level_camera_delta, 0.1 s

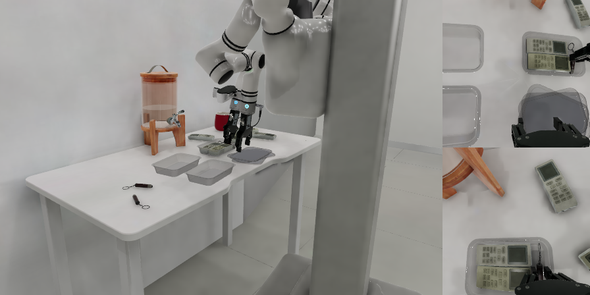R 29 393 1433, -24 97 -10, 55 22 81, 17. L 84 358 1243, -6 98 20, 53 -14 83, 62. Camera 425, 0 28 96, 100 0 0

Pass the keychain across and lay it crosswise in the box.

R499498500500500500499 L500500500500500500501
